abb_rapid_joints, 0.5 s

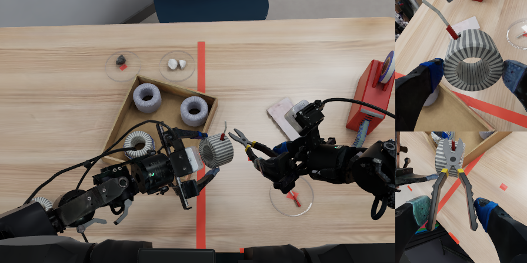R joints 9 78 -40 116 84 13 -28, 228 -110 208, 30 68 -67, 61 -67 -42, 47. L joints -17 -41 62 95 -10 -10 -2, 258 -9 147, 45 -80 -40, -88 -33 -33, 62. Camera -1 -11 865, 39 3 -92, 2 -100 -3
T_ROB_R: MoveAbsJ [8.9,78.2,-40.2,115.5,83.6,12.7,-27.9], vmax, fine, tool0;
T_ROB_R: g_MoveTo 46.9;
T_ROB_L: MoveAbsJ [-16.9,-41.2,61.7,95.3,-10.0,-9.6,-2.3], vmax, fine, tool0;
T_ROB_L: g_MoveTo 62.0;

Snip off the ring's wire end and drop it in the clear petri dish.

T_ROB_R: MoveAbsJ [8.2,78.1,-40.1,115.4,83.6,12.7,-28.3], vmax, fine, tool0;
T_ROB_R: g_MoveTo 43.2;
T_ROB_L: MoveAbsJ [-17.0,-41.1,61.7,95.3,-9.9,-9.7,-2.3], vmax, fine, tool0;
T_ROB_L: g_MoveTo 46.4;
